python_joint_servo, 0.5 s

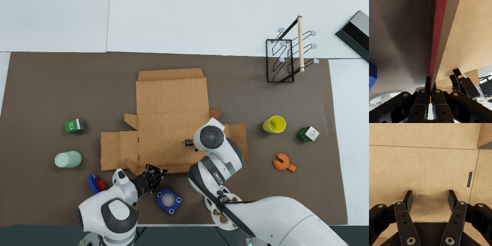R joints 23 20 10 -117 -5 137 30, 498 -80 11, 1 1 -100, 12 -99 0, 60. L joints -16 -9 -31 -153 -117 159 -24, 366 77 62, 31 -64 -70, 94 12 31, 4. Camera 458 11 882, 15 -2 -99, 1 -100 2
right.servo_j([0.394, 0.342, 0.174, -2.046, -0.091, 2.397, 0.531])
right.gripper.move(0.060)
left.servo_j([-0.282, -0.163, -0.544, -2.663, -2.037, 2.783, -0.415])
left.gripper.move(0.004)

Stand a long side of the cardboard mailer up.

right.servo_j([0.392, 0.359, 0.174, -2.056, -0.089, 2.409, 0.530])
left.servo_j([-0.291, -0.179, -0.543, -2.681, -2.035, 2.775, -0.425])
left.gripper.move(0.000)
